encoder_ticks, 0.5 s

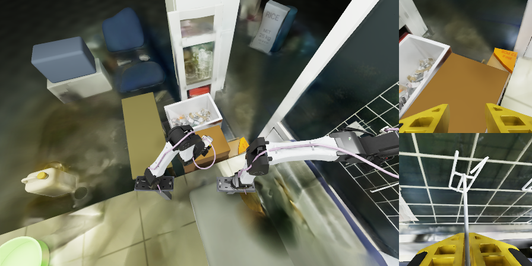R joints -91 85 104 -53 -12 -20, 26 -629 720, 19 -82 -54, -92 -34 18, 3. L joints -52 133 31 72 -14 1, 283 -74 273, 70 -52 -49, -64 -75 -13, 30. Camera -197 -12 1264, 49 -1 -87, 1 -100 1
1010,3011,3227,1450,1908,1817,3,1456,3563,2400,2868,1893,2055,30

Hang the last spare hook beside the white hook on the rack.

1007,3001,3227,1447,1904,1816,34,1456,3563,2400,2868,1893,2055,30
